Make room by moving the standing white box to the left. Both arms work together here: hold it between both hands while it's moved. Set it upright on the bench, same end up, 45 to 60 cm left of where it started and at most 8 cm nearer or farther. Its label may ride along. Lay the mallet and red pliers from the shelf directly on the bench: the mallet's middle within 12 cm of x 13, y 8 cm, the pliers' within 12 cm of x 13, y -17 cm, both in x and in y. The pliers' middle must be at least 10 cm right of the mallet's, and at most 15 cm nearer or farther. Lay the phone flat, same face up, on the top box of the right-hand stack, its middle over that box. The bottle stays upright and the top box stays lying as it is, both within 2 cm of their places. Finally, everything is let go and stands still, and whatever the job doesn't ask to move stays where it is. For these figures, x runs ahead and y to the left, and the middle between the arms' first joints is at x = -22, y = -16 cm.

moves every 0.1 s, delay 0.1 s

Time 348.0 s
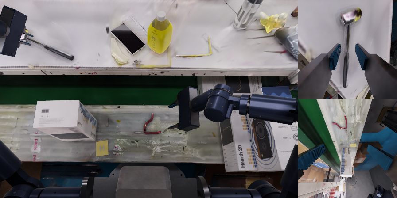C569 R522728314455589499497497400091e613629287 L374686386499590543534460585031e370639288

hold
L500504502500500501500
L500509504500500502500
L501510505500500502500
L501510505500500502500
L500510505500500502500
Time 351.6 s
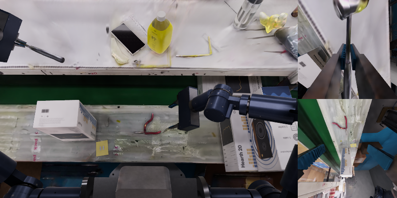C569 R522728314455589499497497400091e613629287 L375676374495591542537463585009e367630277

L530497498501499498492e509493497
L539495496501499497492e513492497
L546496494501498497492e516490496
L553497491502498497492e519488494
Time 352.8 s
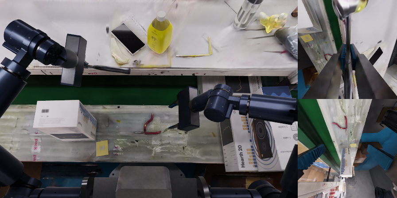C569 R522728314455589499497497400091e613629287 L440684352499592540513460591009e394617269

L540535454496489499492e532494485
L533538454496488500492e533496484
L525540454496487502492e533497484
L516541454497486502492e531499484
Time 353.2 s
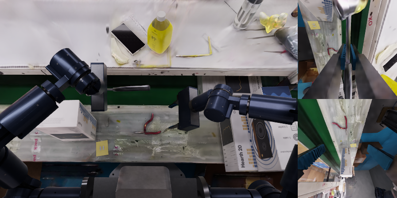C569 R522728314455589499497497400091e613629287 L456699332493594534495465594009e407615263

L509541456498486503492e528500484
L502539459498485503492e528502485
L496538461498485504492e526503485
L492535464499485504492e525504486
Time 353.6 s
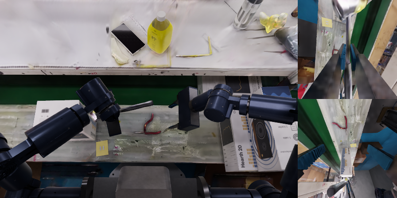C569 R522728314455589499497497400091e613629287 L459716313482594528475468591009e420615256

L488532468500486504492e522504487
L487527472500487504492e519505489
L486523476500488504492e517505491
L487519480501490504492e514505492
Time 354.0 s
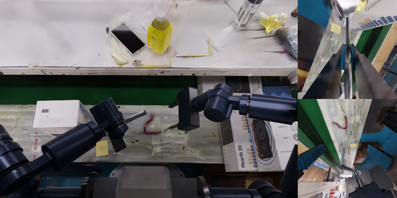C569 R522728314455589499497497400091e613629287 L454729300471593522457467584009e429617251

L489515484501492503492e511504493
L491510489501494502492e507503495
L495506494501496501492e504502497
L498502498e502501499
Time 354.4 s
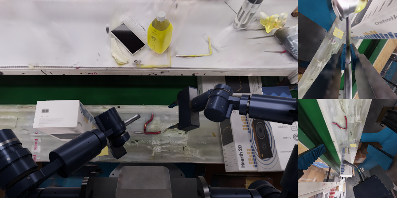C569 R522728314455589499497497400091e613629287 L450735293465592520449464578009e433618249

hold
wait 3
L501501501e500501503
L505504504499496498492e500503511
L509508507498491496492e500506521
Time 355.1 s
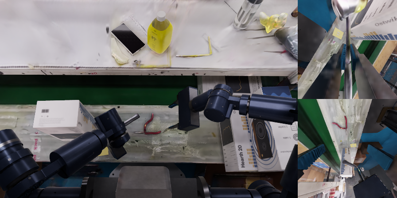C569 R522728314455589499497497400091e613629287 L450736294465592519448464577009e433619250

L513512510498487495492e500511531
L514517512498484494492e499515538
L514523515497481494492e499521543
L514529517496478495492e500529548
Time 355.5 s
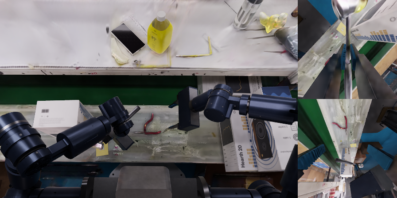C569 R522728314455589499497497400091e613629287 L456742299470595510430471565009e433624263

L511534516495475496492e500535548
L508540515495473498492e499541548
L504546513495472500492e499547545
L499551510495473501492e499551540
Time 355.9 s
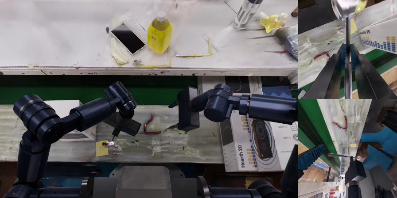C569 R522728314455589499497497400091e613629287 L460757306474596493409477533009e433640283

L495552505496474503492e498553534
L492554501496474505492e498556529
L490553497496476506492e499555522
L489549493496479507492e500551516
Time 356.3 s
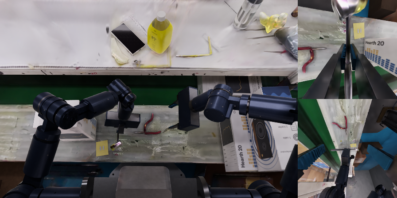C569 R522728314455589499497497400091e613629287 L458779309474594478404473496009e432662297

L490542491497483507492e500544510
L489535489498486506492e499536506
L492526491498490505492e499526504
L495515494499495503492e500516501
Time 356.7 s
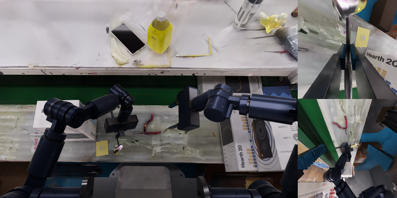C569 R522728314455589499497497400091e613629287 L454796305472590468411463474009e432679301

L498506497e499505501
hold
hold
hold
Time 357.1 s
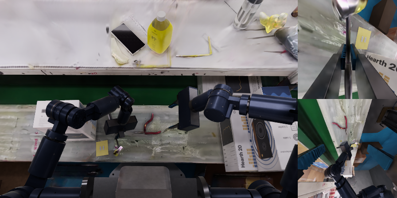C569 R522728314455589499497497400091e613629287 L453798304471590467412461472009e432683301

hold
L499504499
L498509499
L498511499
L498511499
L498511500
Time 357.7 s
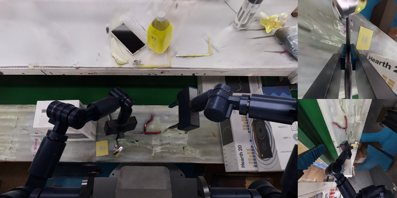C569 R522728314455589499497497400091e613629287 L452802304471590467412461471009e432685301

L498511500
L498511499
L498511499
L498510499
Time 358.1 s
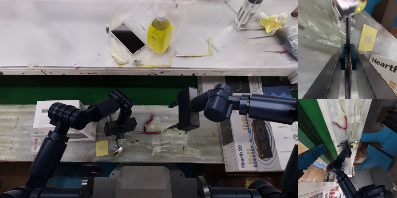C569 R522728314455589499497497400091e613629287 L451806304471590467412461471009e432689301

L498508499
L499505500500500500522e496507501
L500502500500500500522e496504502
L500500499499500500511
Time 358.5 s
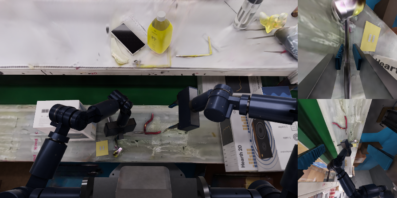C569 R522728314455589499497497400091e613629287 L450809304471590467413461471025e432692301

hold
hold
hold
L503485501
L505469502
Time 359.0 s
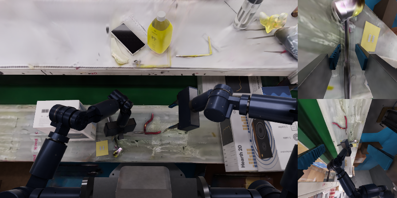C569 R522728314455589499497497400091e613629287 L450808304471589466413461472031e431690301

L504457503
L502451502
L501448502
L500447501
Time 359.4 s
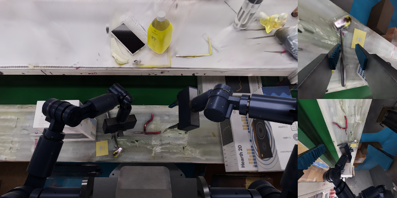C569 R522728314455589499497497400091e613629287 L452790304471589466413461472031e429677302

L500447501501500500540
L500447502501500500540
L500447502500500500540
L500448501500500500523
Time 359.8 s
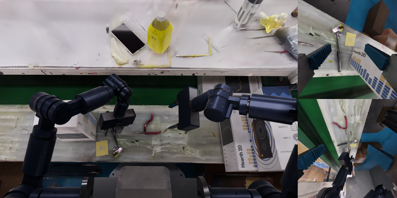C569 R522728314455589499497497400091e613629287 L452768305471590467413461472077e426661299

L500448500500500500507
L500448501
L500470501
L500492501
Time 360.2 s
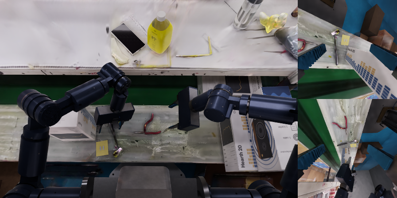C569 R522728314455589499497497400091e613629287 L452747305471590467413461471092e423650296

hold
hold
L500492502501496498460
L500485505501492496460
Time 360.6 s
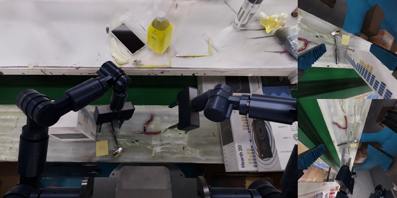C569 R522728314455589499497497400091e613629287 L452745305471590466413461470083e421648295

L500475509502487494460
L500469511502484493460
L500466512502483493460
L500465512502482493476
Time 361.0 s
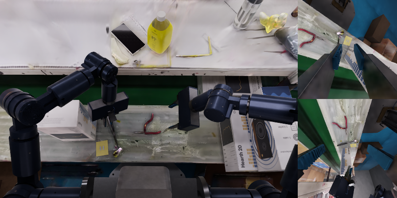C569 R522728314455589499497497400091e613629287 L452735309486593465418470452015e412642294

L500465513503482493500
L499466513503483493500
L499466512502483492500
L500465512502482492500
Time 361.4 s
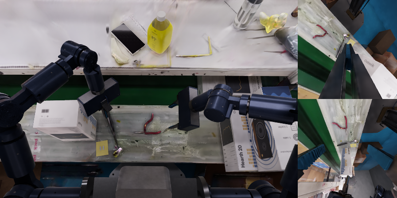C569 R522728314455589499497497400091e613629287 L452720314505594467431479431000e400635291

L500466513503482493500
L500467513503483493500
L502468515503483492500
L503470516503483492500
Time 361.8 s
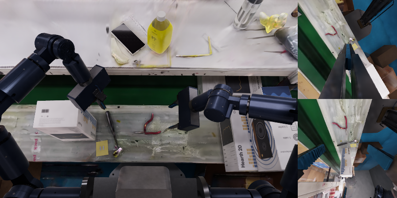C569 R522728314455589499497497400091e613629287 L452706319523594474450489414000e390630286

L504472517502483493500
L505472519502483493500
L506475521503483493500
L508477523503482492500
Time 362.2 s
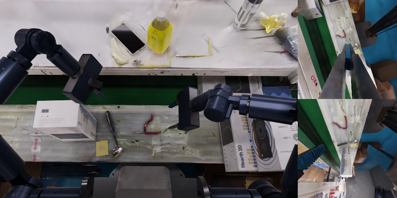C569 R522728314455589499497497400091e613629287 L455694327538591486474496404000e385627282

L510479525503483492500
L511481527503483493500
L509488521502487495500
L506493514501492497500
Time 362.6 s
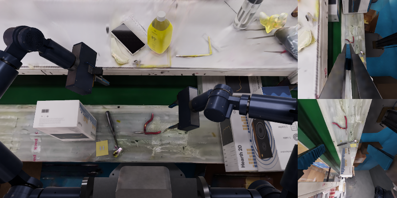C569 R522728314455589499497497400091e613629287 L459687337549587501499501400000e382625279

L505495512501494497500
L506495512501494497500
L506495512501493497500
L504497508501495498500
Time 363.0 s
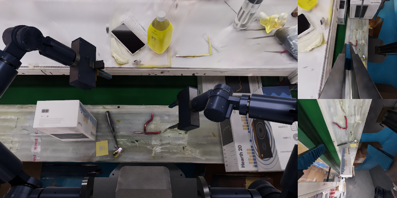C569 R522728314455589499497497400091e613629287 L461684343553584507510503401000e383625279

L505498509501496499500
L506498511500495498500
L507498512500495497500
L507498513501494498500
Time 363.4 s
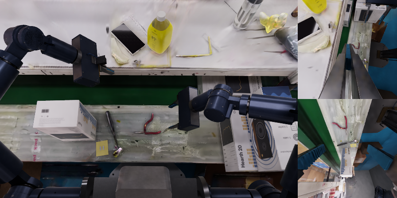C569 R522728314455589499497497400091e613629287 L464683347555583512517503402000e384625279

L507498513501494498500
L506498512501495498500
L504499507500497498500
L505500507500497498500
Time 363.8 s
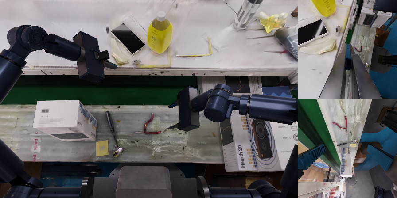C569 R522728314455589499497497400091e613629287 L467682352556581518525504403000e386625280

L506501511501495498500
L507501512501495499500
L507501512501496499500
L507501513501495498500
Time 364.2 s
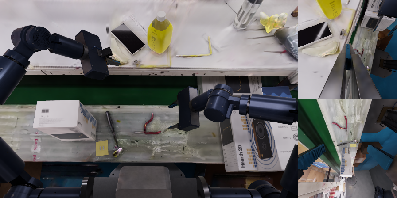C569 R522728314455589499497497400091e613629287 L470682357557579523532504405000e388625281

L507500512500495498500
L507500512500496498500
L505501509500497498500
L505502508501497499500
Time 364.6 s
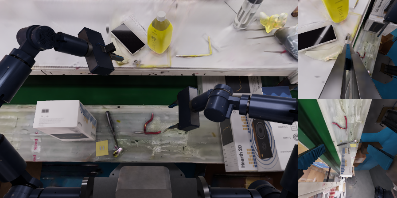C569 R522728314455589499497497400091e613629287 L472682361557577527538504408000e390626282

L507501511501496499500
L508501512500495498500
L507502512500495498500
L507502512501496498500
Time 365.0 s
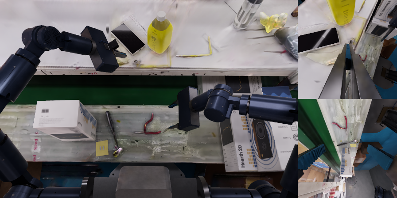C569 R522728314455589499497497400091e613629287 L475683366557576531544503410000e393627283

L507502512501496498500
L508502512501496498500
L508502512501496499500
L507502512500496499500
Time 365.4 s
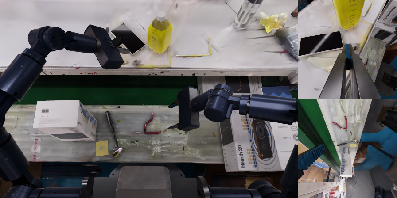C569 R522728314455589499497497400091e613629287 L478683371557574536550503413000e396628285

L507502511500496498500
L508502512500495498500
L508501512501495498500
L507502512501496498500
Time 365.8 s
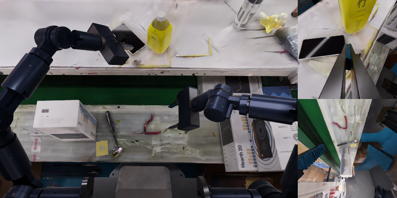C569 R522728314455589499497497400091e613629287 L481684376557572540556502417000e400630286

L507501512500496498500
L507502512500496499500
L507502511501496499500
L504501506
